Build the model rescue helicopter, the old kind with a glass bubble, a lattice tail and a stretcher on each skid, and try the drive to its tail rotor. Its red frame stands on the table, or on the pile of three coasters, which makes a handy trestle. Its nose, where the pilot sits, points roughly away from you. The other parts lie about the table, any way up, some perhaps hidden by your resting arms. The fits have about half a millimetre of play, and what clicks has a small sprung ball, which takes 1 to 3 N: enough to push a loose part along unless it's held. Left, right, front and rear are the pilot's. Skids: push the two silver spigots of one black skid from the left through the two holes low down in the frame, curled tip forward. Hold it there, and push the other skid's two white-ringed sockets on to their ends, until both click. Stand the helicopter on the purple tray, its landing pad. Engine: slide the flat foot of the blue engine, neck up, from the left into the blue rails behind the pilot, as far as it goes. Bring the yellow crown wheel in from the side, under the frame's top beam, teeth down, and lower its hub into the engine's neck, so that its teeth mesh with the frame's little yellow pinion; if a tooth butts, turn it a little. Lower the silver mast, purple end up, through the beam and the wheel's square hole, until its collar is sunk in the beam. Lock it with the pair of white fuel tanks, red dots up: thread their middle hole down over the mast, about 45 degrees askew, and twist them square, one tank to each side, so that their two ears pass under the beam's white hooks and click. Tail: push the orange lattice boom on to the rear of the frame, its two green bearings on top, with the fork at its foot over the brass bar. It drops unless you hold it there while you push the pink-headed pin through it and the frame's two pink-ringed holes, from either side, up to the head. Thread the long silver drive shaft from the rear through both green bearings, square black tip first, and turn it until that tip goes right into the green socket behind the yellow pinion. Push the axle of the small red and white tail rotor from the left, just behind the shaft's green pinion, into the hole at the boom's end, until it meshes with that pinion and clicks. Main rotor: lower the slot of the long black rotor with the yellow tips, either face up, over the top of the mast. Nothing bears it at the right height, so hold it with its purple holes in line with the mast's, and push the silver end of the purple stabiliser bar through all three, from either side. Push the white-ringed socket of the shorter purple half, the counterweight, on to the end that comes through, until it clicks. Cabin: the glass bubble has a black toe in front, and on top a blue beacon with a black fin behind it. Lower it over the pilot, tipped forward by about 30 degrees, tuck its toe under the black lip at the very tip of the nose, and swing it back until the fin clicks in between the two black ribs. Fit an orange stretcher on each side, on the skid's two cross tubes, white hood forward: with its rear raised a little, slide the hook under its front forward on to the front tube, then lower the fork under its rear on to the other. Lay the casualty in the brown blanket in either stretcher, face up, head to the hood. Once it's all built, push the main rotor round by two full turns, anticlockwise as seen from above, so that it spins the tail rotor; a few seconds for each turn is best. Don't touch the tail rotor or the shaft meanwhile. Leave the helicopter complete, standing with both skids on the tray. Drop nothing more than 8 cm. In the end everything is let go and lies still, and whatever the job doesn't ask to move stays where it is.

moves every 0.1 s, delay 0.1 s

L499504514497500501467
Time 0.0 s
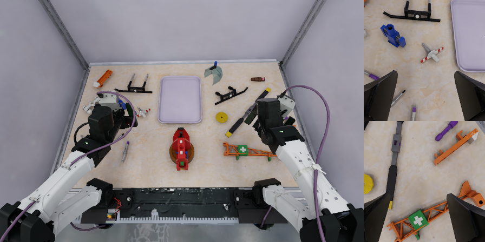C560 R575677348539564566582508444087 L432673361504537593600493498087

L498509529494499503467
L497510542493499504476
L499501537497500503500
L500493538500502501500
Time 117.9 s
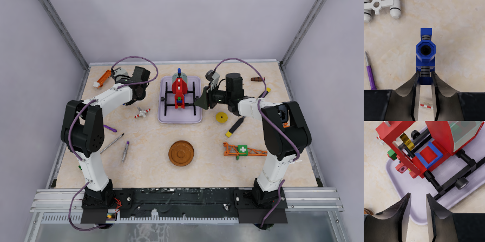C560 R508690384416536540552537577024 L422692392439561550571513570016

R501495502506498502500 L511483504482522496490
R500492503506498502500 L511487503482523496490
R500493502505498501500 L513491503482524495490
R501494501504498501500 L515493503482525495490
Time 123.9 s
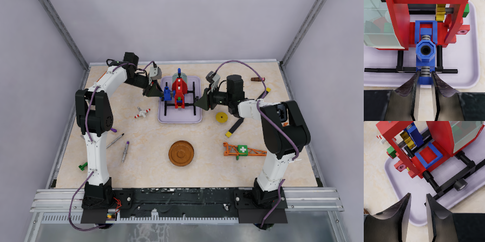C560 R508690384414532540550534579024 L469692398587550501502500400016

L498501499
hold
hold
hold
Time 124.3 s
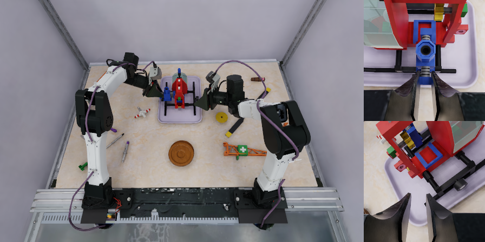C560 R508690384414532540550534579024 L469692397587550501502499400016

hold
L501503501
L503505502
L505506502
L508507502
L510507502
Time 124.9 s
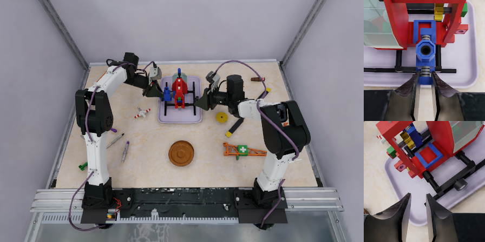C560 R508690384414532540550534579024 L469692397587550501501500400016

L512507501
L510508500
L507508500
L504509500
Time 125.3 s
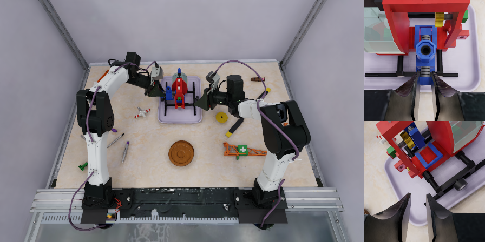C560 R508690384414532540550534579024 L471691398587549501500501400016

L502509500
L502509500
L502509499
L502509499
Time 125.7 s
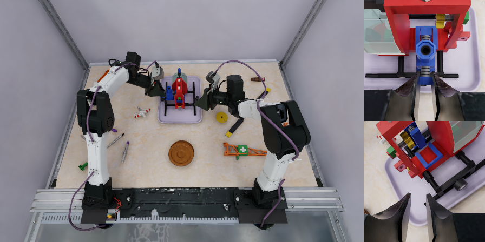C560 R508690384414532540550534579024 L472691398587549501501501400016

L501508499
L500505500
L499502501
hold
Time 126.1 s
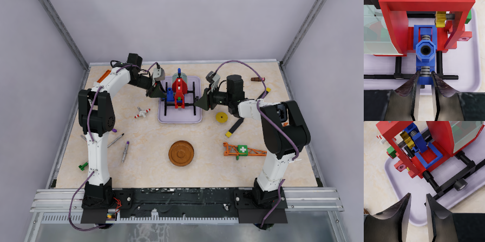C560 R508690384414532540550534579024 L472693398587550501501499400016

hold
hold
hold
hold
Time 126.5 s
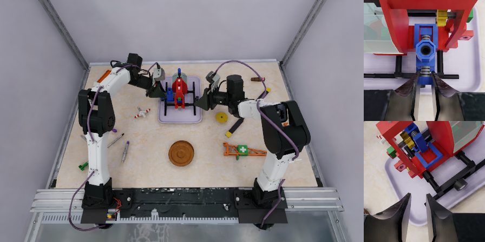C560 R508690384414532540550534579024 L472694398586550501502500400016

L502499500
L504500499
L506501499
L507502499
L508499500
L508497501
L508497501
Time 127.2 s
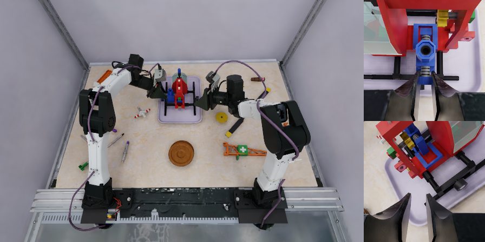C560 R508690384414532540550534579024 L473695397586551501502499400016

L508496500
L508496500
L508496500502501498490
L508496500502501498490
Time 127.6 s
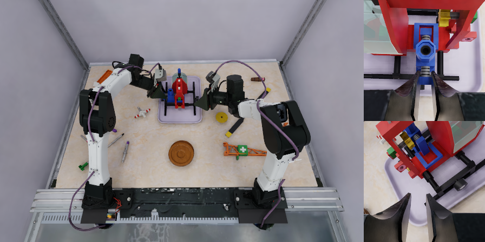C560 R508690384414532540550534579024 L473695398586552502503498400016

L508495500502501498490
L507494500502502498490
L506493499502502498490
L505493499502501498490
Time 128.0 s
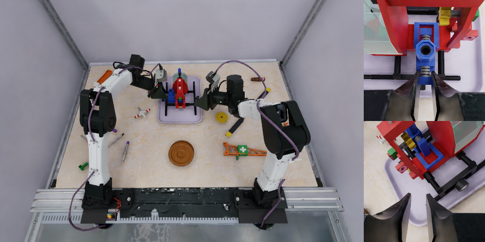C560 R508690384414532540550534579024 L474696398586552502503499400016

L504494500
L503494500
L502493499
L501493499
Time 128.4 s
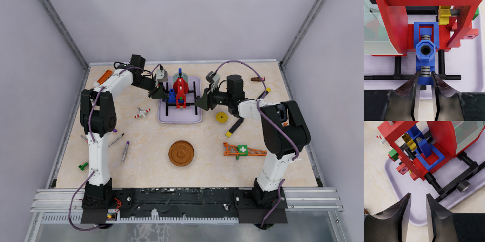C560 R508690384414532540550534579024 L475696398586552502503499400016

L501493499
L501494499
L501494500
L501494499
L501494500
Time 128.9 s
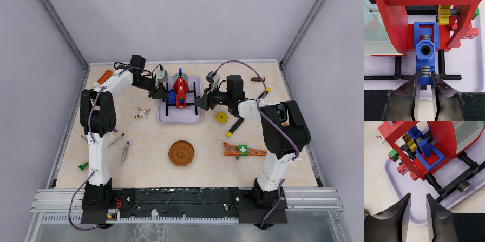C560 R508690384414532540550534579024 L475696398586551502503500400016

L501494500
L501494500
L501495500
L501495500
L501496500
L500498500
hold
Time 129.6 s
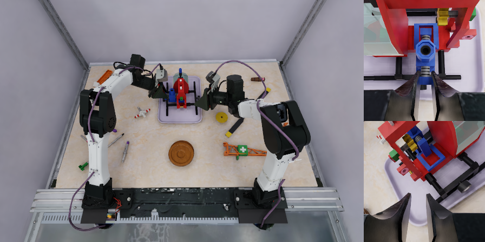C560 R508690384414532540550534579024 L475695398586551502502500400016

hold
L497497499500498499490
L494495499500496499490
L494496499500496499490
L494498501500497500490
L494505504499497502490
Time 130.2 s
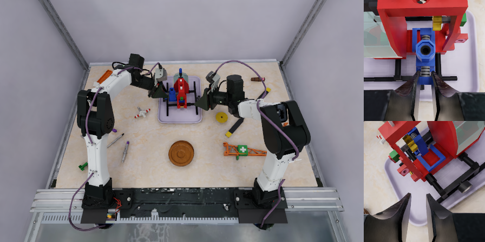C560 R508690384414532540550534579024 L476691396588547503503501400016

L491514504498496504490
L490517504498496505490
L489518505498496506490
L489517504498496506490
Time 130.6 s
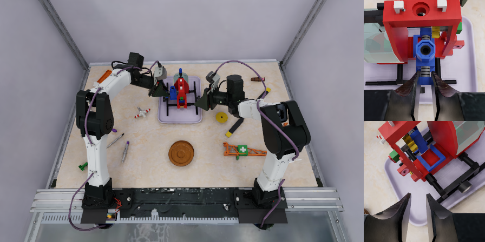C560 R508690384414532540550534579024 L476689396589545503502502400016

L489516504498496506490
L490515503498497505490
L492513503498498504490
L495510502499498503490
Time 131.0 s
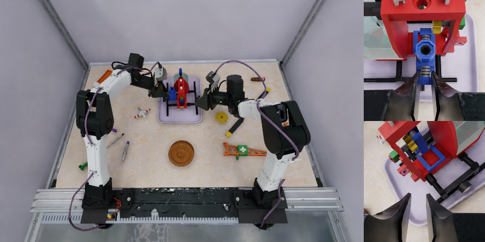C560 R508690384414532540550534579024 L476691397588548504504501400016

L497508501
L497507501
L499504501
L500503501
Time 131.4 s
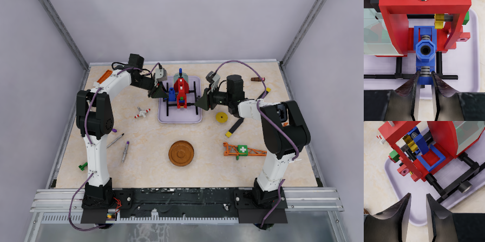C560 R508690384414532540550534579024 L475692397586550505505501400016

L500503500
L501502500
L501502500
hold
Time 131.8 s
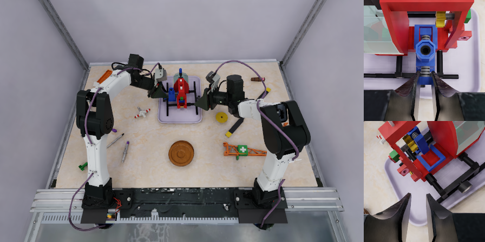C560 R508690384414532540550534579024 L474693397586550505505501400016

hold
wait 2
L502500498
L504501497500500501490
L504500497
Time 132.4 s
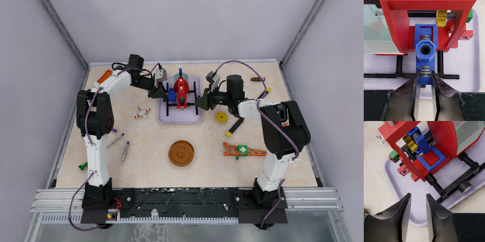C560 R508690384414532540550534579024 L474694397586550505506500400016

L503498499
L501496501
L501496500
L501496500
L501496500
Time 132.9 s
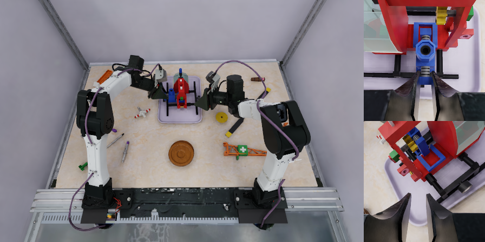C560 R508690384414532540550534579024 L474694397586550505506500400016

L502496500
L502496500
L502496500
L502496500
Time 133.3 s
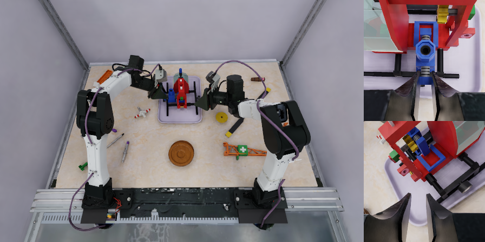C560 R508690384414532540550534579024 L474695397586551505507500400016

L502496500
L502496500
L502496500
L501496500
L500496500
L500496501
L500496501
L498496502
L496496503501500498490
L496496503
L497496502
L498496502
L498496502
L498496502
L499496501
L499496501
L499496501
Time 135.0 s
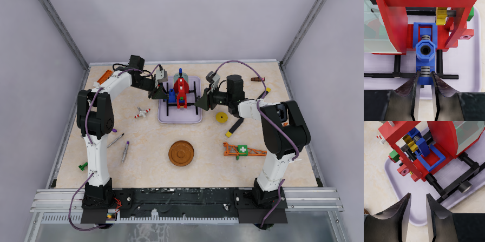C560 R508690384414532540550535579024 L474695397586551505506500400016

L500497501
L500497501
L501498500
L501498500
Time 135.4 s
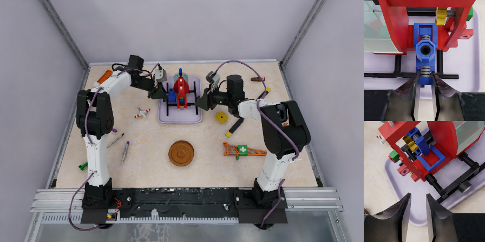C560 R508690384414532540550535579024 L474694397587550505506500400016

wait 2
L503499499
L506499499
L507499498500501500490
L507500499
L508501499
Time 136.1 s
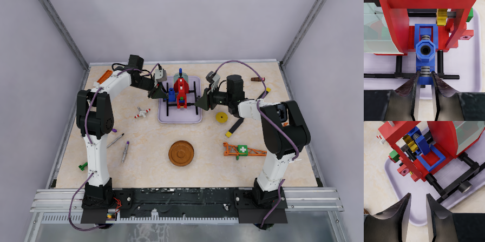C560 R508690384414532540550535579024 L474694397587549505506501400016

L510501499
L512501499
L511501499
L509501499
L509502499
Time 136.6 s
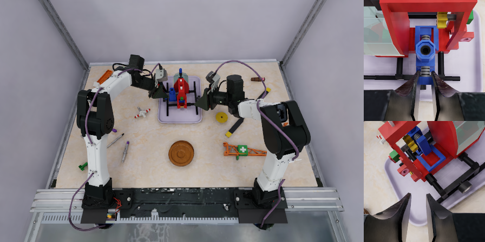C560 R508690384414532540550535579024 L475694397587549505506501400016

L509502499
L509502499
L509502499
L508502499
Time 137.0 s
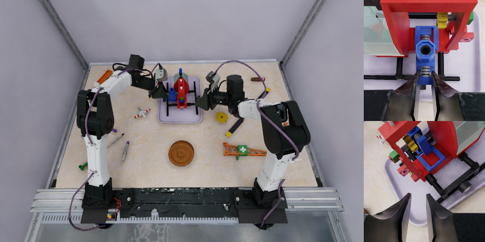C560 R508690384414532540550535579024 L475693397587549506506500400016

L508502499
L506502499
L504502499
L501503499
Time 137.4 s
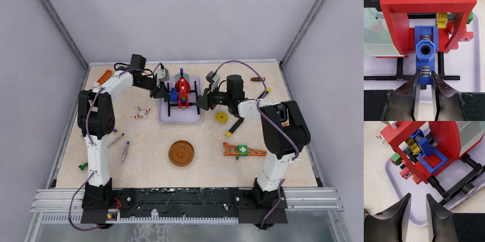C560 R508690384414532540550535579024 L477693397587550505506501400016

L500503499
L500503499
L500503499
L500502499
L500502499
L500502499
L500502499
L500502500
L500502499
L497502499499499500490
L494502499499497500490
L494502499499497500490
L495501499
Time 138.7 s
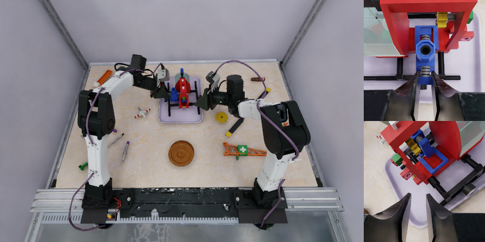C560 R508690384414532540550535579024 L477694397587550506506501400016

L494496499
L494495499
L494495499
L494495499
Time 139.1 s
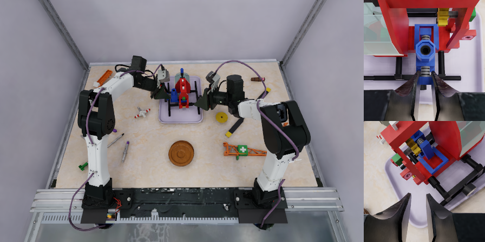C560 R508690384414532540550535579024 L477695397587549506507500400016

L494495499
L495495499
L495496500
L495498500
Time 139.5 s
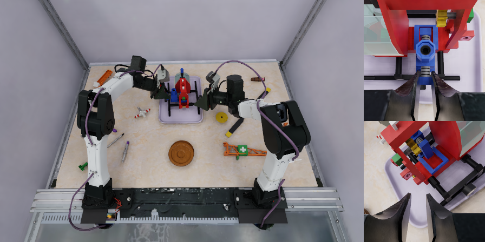C560 R508690384414532540550535579024 L477694397587549507507501400016

L496501500
L496503499
L497503499
L498503499
L498502499
L498502499
L499502499
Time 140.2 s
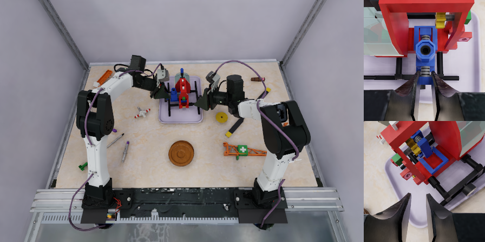C560 R508690384414532540550535579024 L477693397587549507507501400016

L499502500
hold
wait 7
R503500505502495494531
R505500510504489489531
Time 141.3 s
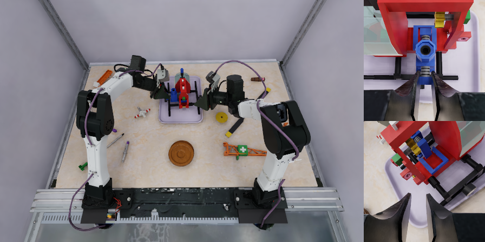C560 R508690384414533540550534579028 L477693396587549506507500400016

R507499515507484485522
R509501517508480484500
R512511511506477484500
R513517506503475485500
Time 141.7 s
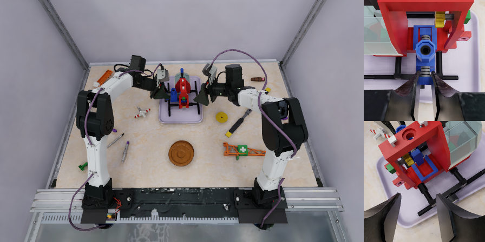C560 R509686391415539534544520588054 L477693396587549506507500400016

R512517504503473488500
R512514502503472490500
R512511501504471494500
R512509500504470496500
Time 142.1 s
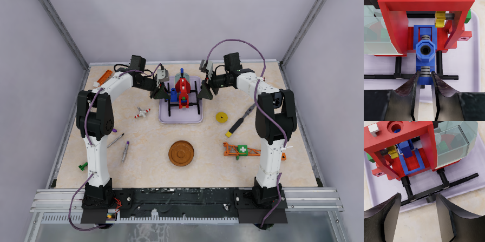C560 R512688399415549519526507596054 L477693396587549507507500400016

R512508499502473500500
R511507497500477502500
R509507492498481504500
R504508487496487504500
